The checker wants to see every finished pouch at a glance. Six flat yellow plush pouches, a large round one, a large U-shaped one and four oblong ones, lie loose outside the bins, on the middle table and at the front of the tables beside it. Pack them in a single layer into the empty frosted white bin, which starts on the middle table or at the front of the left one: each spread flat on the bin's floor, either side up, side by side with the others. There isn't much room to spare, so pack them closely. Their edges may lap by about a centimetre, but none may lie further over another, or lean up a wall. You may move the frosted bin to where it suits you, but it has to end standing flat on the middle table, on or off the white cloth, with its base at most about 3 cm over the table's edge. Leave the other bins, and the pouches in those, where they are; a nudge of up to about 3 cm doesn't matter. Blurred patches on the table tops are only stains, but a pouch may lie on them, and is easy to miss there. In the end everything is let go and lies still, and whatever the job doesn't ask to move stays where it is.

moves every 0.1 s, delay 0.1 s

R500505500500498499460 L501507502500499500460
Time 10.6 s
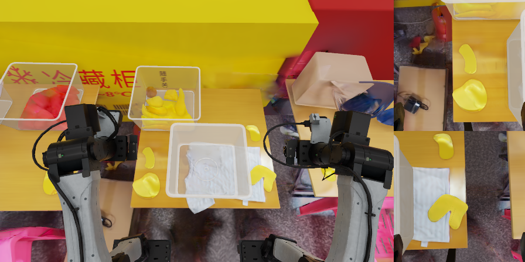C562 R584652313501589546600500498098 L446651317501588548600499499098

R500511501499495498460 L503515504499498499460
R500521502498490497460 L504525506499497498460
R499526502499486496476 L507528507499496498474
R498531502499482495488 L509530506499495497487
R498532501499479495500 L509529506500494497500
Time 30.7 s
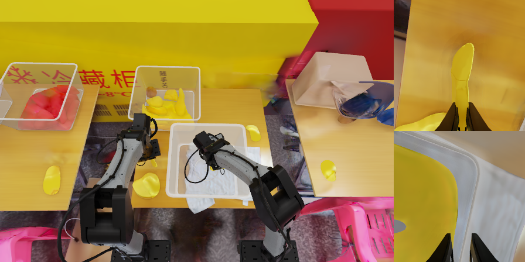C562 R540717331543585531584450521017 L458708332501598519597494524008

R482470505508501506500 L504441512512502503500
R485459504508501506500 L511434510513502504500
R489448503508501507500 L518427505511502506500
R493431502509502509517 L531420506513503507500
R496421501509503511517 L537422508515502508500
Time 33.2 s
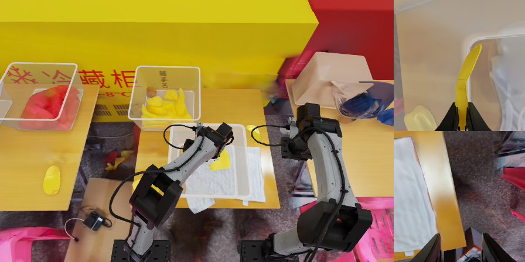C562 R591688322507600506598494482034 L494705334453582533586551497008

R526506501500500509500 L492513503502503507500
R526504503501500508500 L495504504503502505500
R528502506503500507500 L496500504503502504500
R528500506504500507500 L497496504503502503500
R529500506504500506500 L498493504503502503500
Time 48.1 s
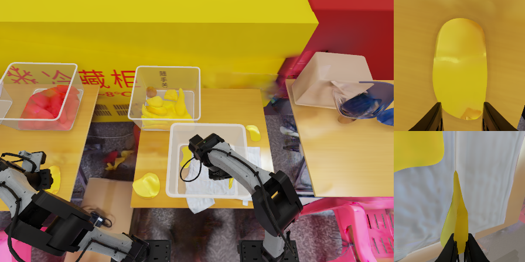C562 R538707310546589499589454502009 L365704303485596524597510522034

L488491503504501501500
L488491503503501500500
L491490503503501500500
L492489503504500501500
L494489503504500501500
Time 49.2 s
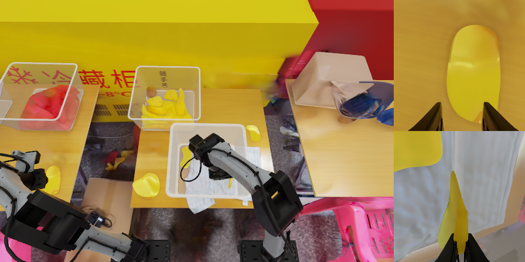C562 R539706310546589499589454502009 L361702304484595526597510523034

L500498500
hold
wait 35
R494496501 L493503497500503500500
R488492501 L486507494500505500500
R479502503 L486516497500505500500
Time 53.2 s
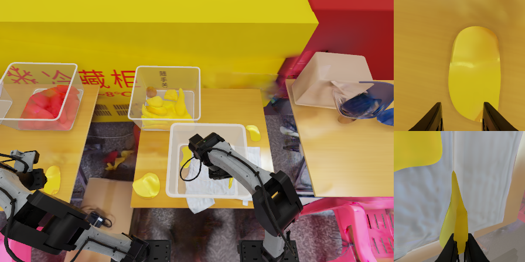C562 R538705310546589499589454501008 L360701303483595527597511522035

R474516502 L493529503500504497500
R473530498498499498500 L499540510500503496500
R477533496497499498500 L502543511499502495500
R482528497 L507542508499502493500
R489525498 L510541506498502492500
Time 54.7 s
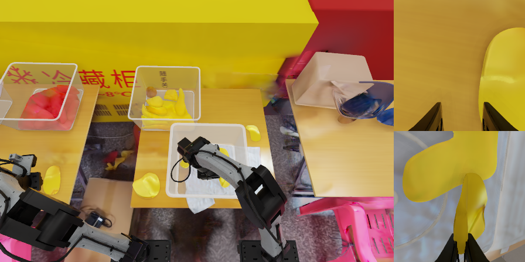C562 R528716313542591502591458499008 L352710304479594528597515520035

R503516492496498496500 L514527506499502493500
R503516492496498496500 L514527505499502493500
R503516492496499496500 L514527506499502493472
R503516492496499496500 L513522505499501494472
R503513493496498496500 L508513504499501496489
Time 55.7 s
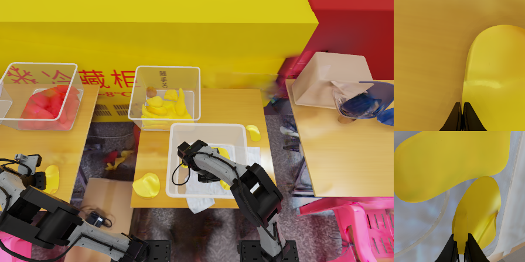C562 R529720311546589499589455501008 L354714305482594529597513519004

L505511499498500497500
L505511499499500497500
L505511499499500497500
L505511499498500497500
L505511499498500497500
L505511499498500497500
L505511499498500497500
L505511499498500497500
L505511499498500497500
L505511499498500497500
L505511499498500497500
L505511499498500497500
L505511499498500497500
R502500496501501500500 L505507499498500497500
R504500492502503500500 L505504499498500497500
R503498493502503500500 L505501499498500497500
R500494498503503501500 L504498499498500497500
R498492500503503502510 L504490500
R498491500503502502510 L502483500
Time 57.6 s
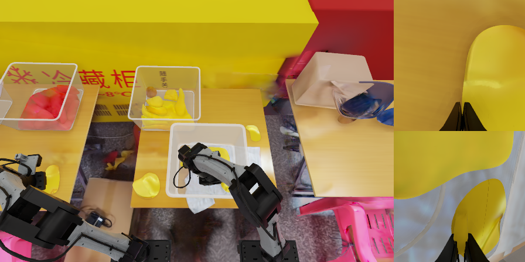C562 R530722308548588498588452500010 L355713305484595528598511518004

R497489501503502502506 L499473501
R496486501502501502500 L494463502501499503500
R493481501502501502500 L491461501503501505531
R490476502503501503500 L490463499504504507531
R484470506504502504500 L492469498504504506515
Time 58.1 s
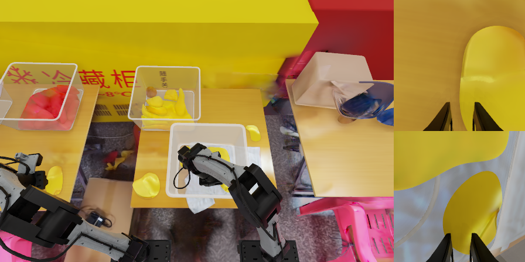C562 R531720307549587497587451501017 L359711304491597525598504518027

R482466507505502505500 L491470499504503507500
R490462511505502507500 L489470500504502508500
R500459513505501508500 L489470500503501508500
R509453517506499510518 L489470500503501508500
R514448521506498512518 L489470500504500508500
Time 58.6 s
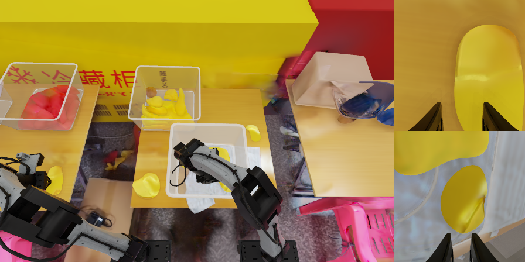C562 R528712308548587498587452501022 L359710304493597525599503515034

R517448522506497512508 L490472499503500507500
R518451522505496512500 L492476499503500506500
R520453522505495511500 L494483498502499504500
R521453522504495512500 L497493498
R514463515504496510500 L499500498
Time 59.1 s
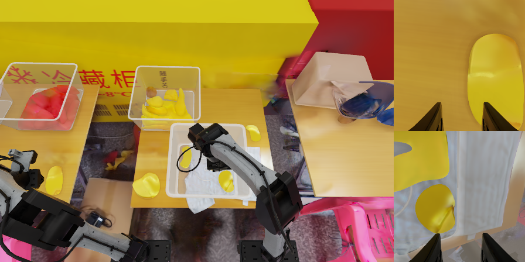C562 R536697317539592503592461501034 L357703305487595528599510514034

R514465516504495510500 L500503499
R517464518504494511500 L500502499
R521462521504495512500 L500502499
R523463522505494512500 L500502500
R522465522505493513500 L500502500
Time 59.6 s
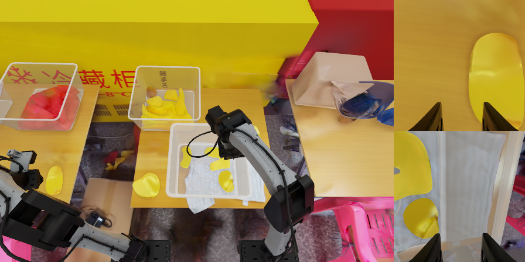C562 R544688325530595505595469504034 L357703304486595528598510515034

R523469523505492513500 L500502500
R524472525506492513500 L500502500
R523479525506491513500 L500502500
R522484527506491512500 L500502500
R520491528505491512500 L500502500
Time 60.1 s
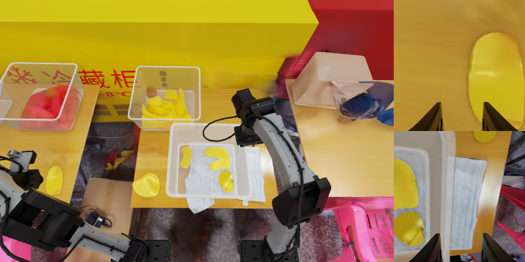C562 R555683335519598509598481508034 L357703304486595528598510515034

R519497529504491512500 L500502500
R516508529502491511500
R514514529501492511500
R511516528501492511500
R510517527501493511500 L500502500
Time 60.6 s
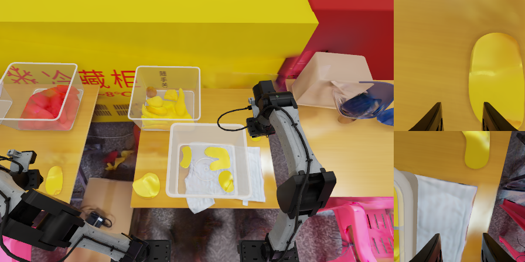C562 R564687345508599512599490514034 L357703304486595528598510515034

R508519526501493510500
R507520526501494510500
R506522525500495509500
R506522525500495509500
R506522525501496509500
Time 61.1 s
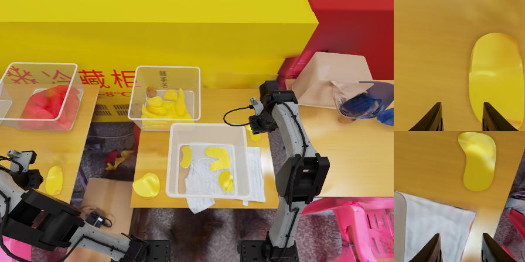C562 R568699354499600508598499519034 L357703304486595528598510515034

R505520524501496509500
R503512519502497508500
R502509517502497507500
R501506516503498506500
R502505515503498506500
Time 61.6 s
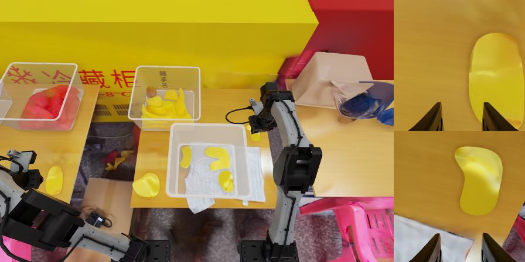C562 R570709359494600504597505522034 L357703304486595528598510515034

R503505513502499506500
R503503513502499506500
R502500511503499505500
R502499509502499505500
R501500509502499505500
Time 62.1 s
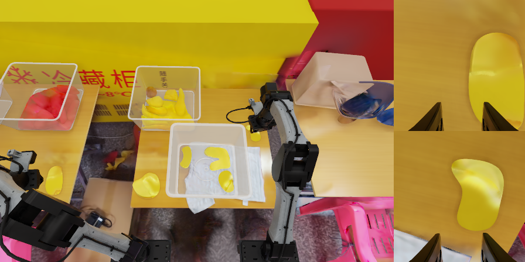C562 R570713362492600504597507524034 L357703304487595528598510515034

R502502510502499505500
R502503508502500505500
R502499507502500505500
R502496507502500504500
R502496507503500504500
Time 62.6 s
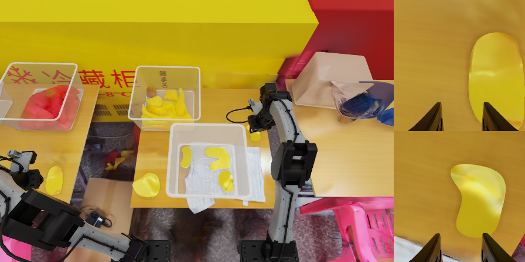C562 R570715363491600503597508524034 L357703304487595528598509515034

R502496506502500504500
R502495505502500504500
R502495505502500504500
R502496504502500503500
R500498503
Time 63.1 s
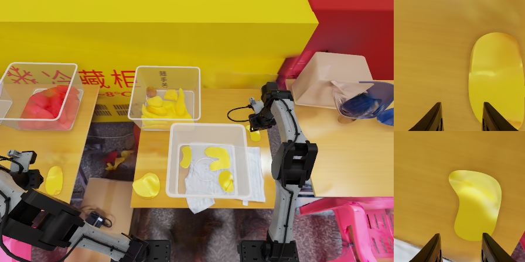C562 R571714365489599505597510524034 L357703304487595528598509515034

hold
hold
hold
hold
hold
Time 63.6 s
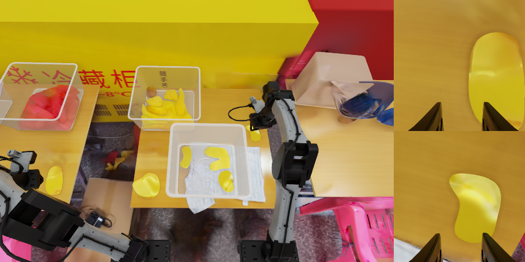C562 R571714365487599506596511524034 L357703304487595528598509515034

R500507497 L510504496500498500500
R500513494500498500500 L521508491500496500500
R499524492 L521513492499496499500
R498525492 L512505498500497502500
R498515495 L502496502501498504500
R497513495 L503500503
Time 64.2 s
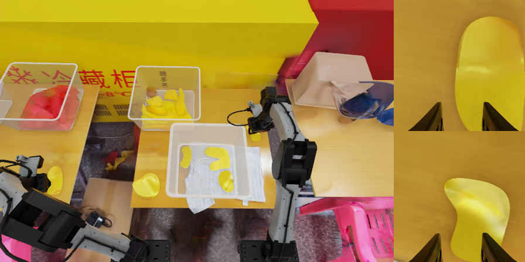C562 R571722365487599505596511526034 L360711302488596527598507519034

R497513495 L503503505
R496514495 L504507505
R496512494 L506508505
R496511494 L507510504
R496512493 L507512504
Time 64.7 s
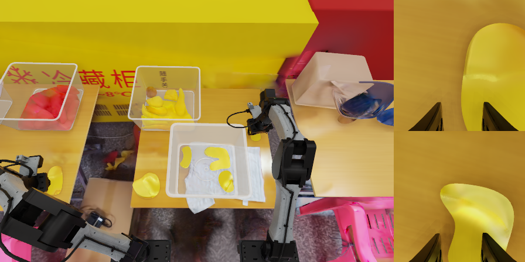C562 R571724366487599507596511526034 L358712304484595528597510521034

R496513492 L507514504
R496514492 L507516504
R496514492497500500500 L508514503
R497514491497500500500 L508514502498502498500
R497514491496500500500 L509515501498502498500
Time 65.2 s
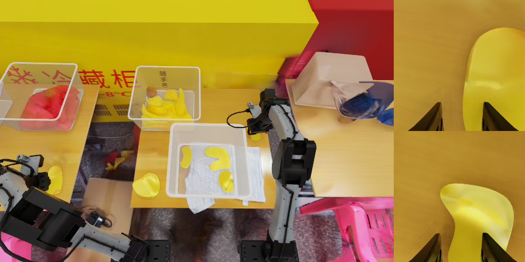C562 R571724366487599508596511526034 L357713305483594529597511521034

R497514491496500500500 L509515501498502498500
R497514491496500500500 L510515501497502497500
R497514491496500500472 L511515500497502497500
R497514491496500500472 L511515500497502497500
R497514490496500500488 L511515500497502497500
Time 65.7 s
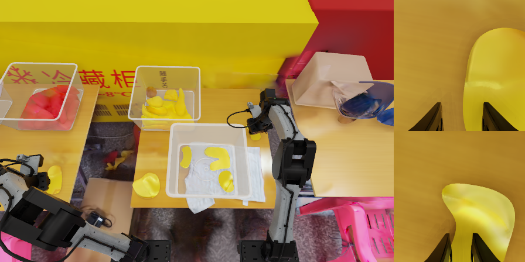C562 R571724366487599508596511526014 L357713305482594529597512521034

R498513491496500500500 L511515499497502497500
R498513491496500500500 L511515499497502496500
R499512491496500500500 L511515499497502496500
R499512491496500500500 L511515499497501496472
R499512491496500500500 L511515499497502496472
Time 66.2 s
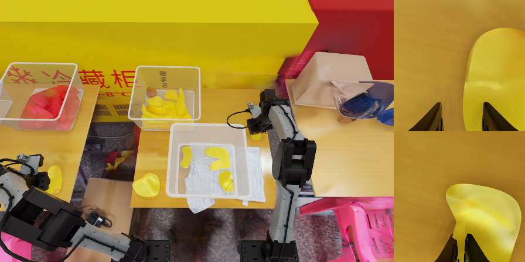C562 R571725366487599509596511526009 L357713306482594530597512520026

R499513491496500500500 L509514497497501497489
R499512491496500500500 L508513495497500497500
R498512491496500500500 L508513495497500497500
R498513491496500500500 L509513495497500496500
R498512491496500500500 L509513495497501496500
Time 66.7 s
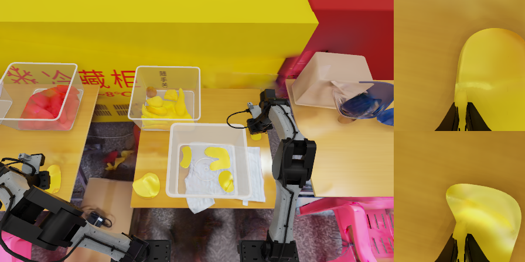C562 R571725366487599509596511526009 L357713306482594530597513520008

R498512491496500500500 L508513495497500496500
R499512491496500500500 L508513496497500496500
R499513491496500500500 L509513495497500496500
R499513491496500500500 L508513495497500496500
R498513491496500500500 L508513495497500496500
R498512491496500500500 L508513496497501496500
R498512491495500500500 L508513496497500496500
R498512491496500500500 L508513496497500496500
R499512491496500500500 L508513495497500496500
R498513491495500500500 L508513496497500496500
R499512491495500500500 L508513496497501496500
R498512491496500500500 L508513496497500496500
R498512492496500500500 L508513495497500496500
R499512491496500500500 L508513495497500496500
R499512491496500500500 L509507496497500496500
R498513491495500500500 L510500496497500496500
R498513491495500500500 L512485497497500497500
R499512491496500500500 L515470498497500497500
R499512491496500500500 L519451502
R499512491496500500500 L519433506502500503500
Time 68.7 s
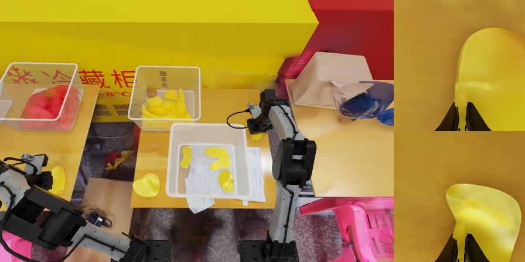C562 R571725366487599509596511526009 L363713304491596525598504519008

R498512491495500500500 L523418511505499507500
R498513491495500500500 L509425513508499511500
R499512491496500500500 L515426513508498511500
R499512492496500500500 L528433510506498508500
R499513491496500500500 L541431511506498507500
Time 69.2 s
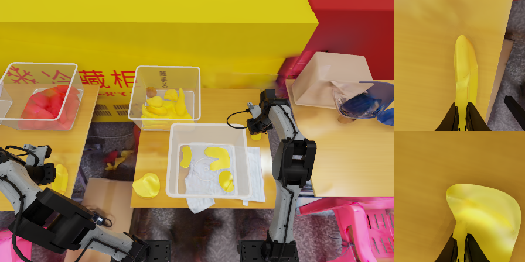C562 R571725366487599509596511526009 L375698307495597522598501518008

R499512491496500500500 L539433513507498509500
R498512491495500500500 L536440509507497509500
R498513491495500500500 L533449507506496508500
R499512491496500500500 L521460503506496507500
R499512492496500500500 L523463503506496506500
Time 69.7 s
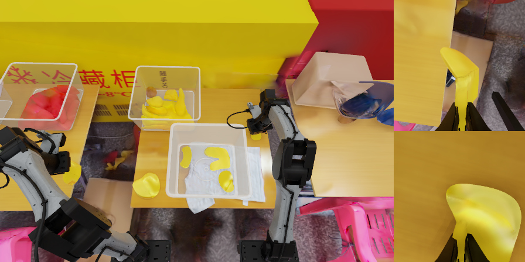C562 R571725366487599509596511526009 L392683312493597523599503516008

R499512491495500500500 L529465501505496505500
R499512491496500500500 L539463503505497504500
R498512491496500500500 L527467500506497505500
R498512491496500500500 L527470499506496504500
R499513491495500500500 L531472499504496504500
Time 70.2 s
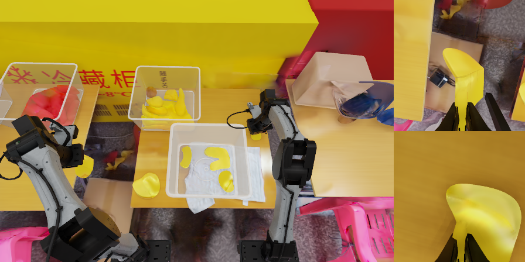C562 R571725366487599509596511526009 L404676315491597524599505517008

R499512491495500500500 L540471501504497503500
R498512491496500500500 L528472499505496504500
R499512492496500500500 L526472499506495504500
R499512491495500500500 L530473499506495504500
R499512491496500500500 L539471501506496504500
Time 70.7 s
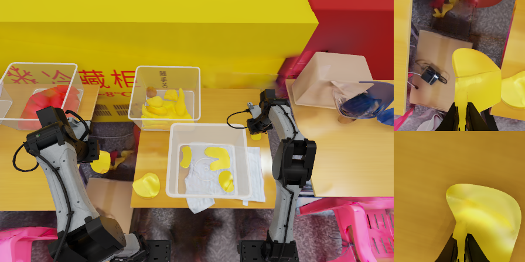C562 R571725366487599509596511526009 L418673317492597522599505516008

R498512491496500500500 L526472498507496504500
R498513491495500500500 L525473498507495503500
R499512491495500500500 L528472499507495503500
R499512491496500500500 L538470502508496503500
R499512492496500500500 L524469502509495504500
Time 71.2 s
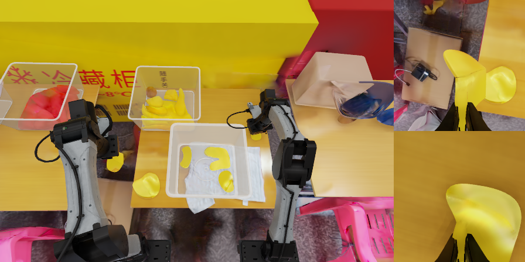C562 R571725366487599509596511526009 L433672319492598520599505515008

R498512491495500500500 L523468502510494503500
R499512491496500500500 L527469502510494503500
R499512491496500500500 L536469503510496503500
R499513491495500500500 L524472502509495502500
R498512491495500500500 L522474503509494502500
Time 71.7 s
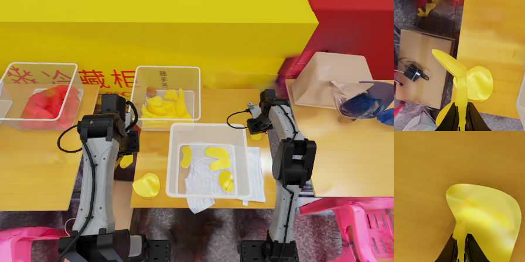C562 R571725366487599509596511526009 L448668321490597521599507514008

R499512491496500500500 L526477505508494501500
R499512492496500500500 L536478506507496501500
R499512491495500500500 L523481505507495501500
R498512491496500500500 L523482505507494501500
R499512491496500500500 L527483506507494500500
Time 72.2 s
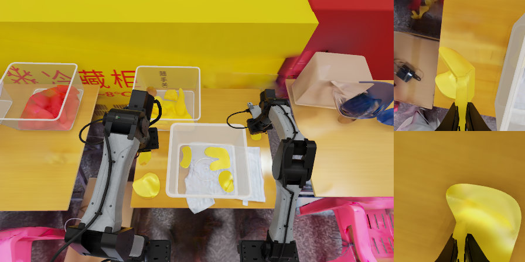C562 R571725366487599509596511526009 L461666323489597522599508515008

R499512491495500500500 L536483508507496500500
R498512491495500500500 L523484506507495500500
R499512491496500500500 L523486505507495499500
R499512492496500500500 L526487506508495499500
R499512491496500500500 L536489507507496499500
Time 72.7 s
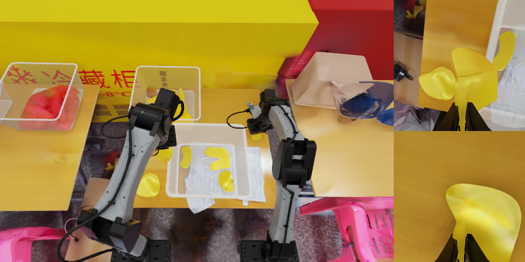C562 R571725366487599509596511526009 L474667326488597522598509516008

R498512491496500500500 L524488506507496499500
R498512491495500500500 L523491506507495499500
R499513491495500500500 L525492507508495498500
R499512491496500500500 L534495509508496498500
R499512492496500500500 L524493509507496498500
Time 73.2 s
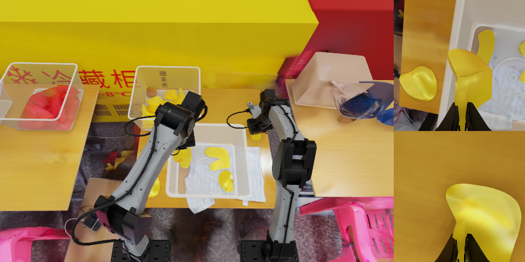C562 R571725366487599509596511526009 L488671327487597522598510516008

R499512491495500500500 L523495510508496497500
R499512491496500500500 L525498511509496496500
R499512491496500500500 L532503510508497497500
R498512491495500500500 L522501506506497498500
R499512491495500500500 L520505507505497498500
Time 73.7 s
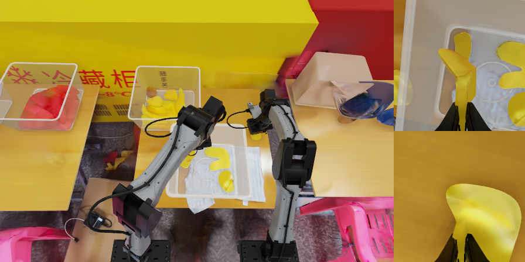C562 R571725366487599509596511526009 L500677330488596523598508517008

R499512491496500500500 L521507509506496497500
R499512492496500500500 L525515508505497498500
R498513491495500500500 L517512504504497499500
R498512491496500500500 L513514503504497499500
R499512491496500500500 L514516505505497498500
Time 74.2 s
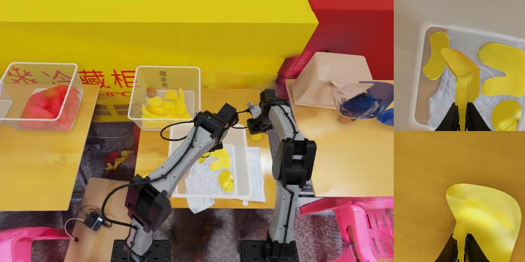C562 R571725366487599509596511526009 L510686332489596525598506519008

R499513491495500500500 L518522505504498498500
R498512491495500500500 L512515503503498499500
R499512491496500500500 L509514503503498499500
R499512492496500500500 L508511505504498498500
R499512491495500500500 L509512504504498499500
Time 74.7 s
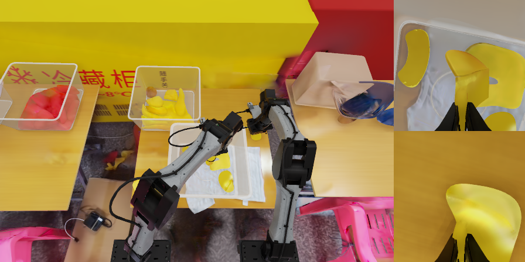C562 R571725366487599509596511526009 L516697333491596526598504520008

R499512491496500500500 L507511503503499500500
R499512491496500500500 L505504503503499499500
R499512491495500500500 L503500504504499499500
R498512491495500500500 L503499505504498498500
R498512491496500500500 L504500504504499499500
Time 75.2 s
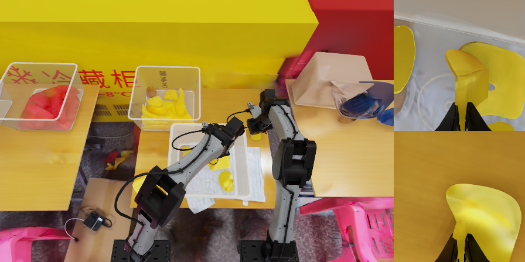C562 R571725366487599509596511526009 L519704333491596526598504520008

R499512492496500500500 L504500504503499499500
R499512491495500500500 L503499504503499499500
R499512491496500500500 L503499504504499499500
R499512491496500500500 L503499504504499499500
R498512491495500500500 L502496503503499499500
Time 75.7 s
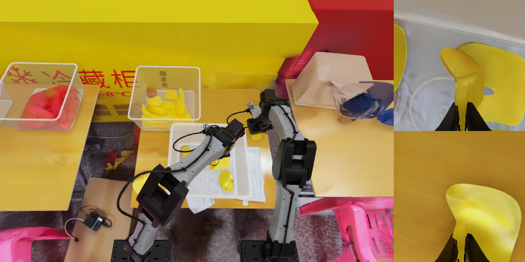C562 R571725366487599509596511526009 L520708333491596526598503521008

R498512491495500500500 L501493504503499499500
R499512491496500500500 L501491504504499499500
R499512492496500500500 L501491504504499499500
R499512491495500500500 L501491504504499499500
R498512491496500500500 L501490505504499499500
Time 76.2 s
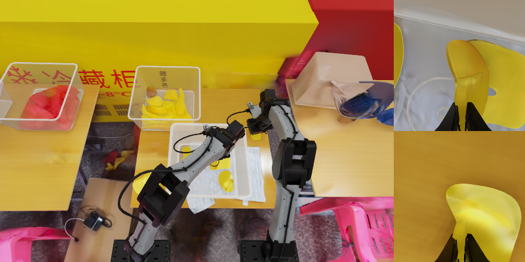C562 R571725366487599509596511526009 L520709333491596526598503521008

R498512491496500500500 L501490504503499499500
R499512491495500500500 L501490504503499499500
R499512491495500500500 L502491503503500498500
R498512491496500500500 L502491503
R499512492496500500500 L502492502
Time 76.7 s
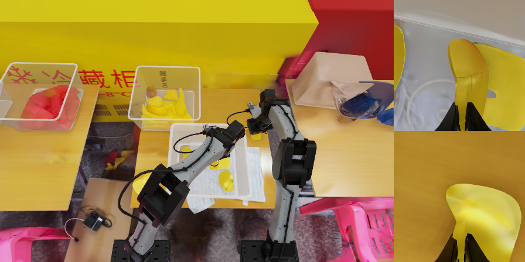C562 R571725366487599509596511526009 L520709334490596528598504522008

R499512491495500500500 L501492501
R499512491496500500500 L501492501
R498512491496500500500 L501493501
R498513491495500500500 L501495501
R499513491495500500500 L501498501
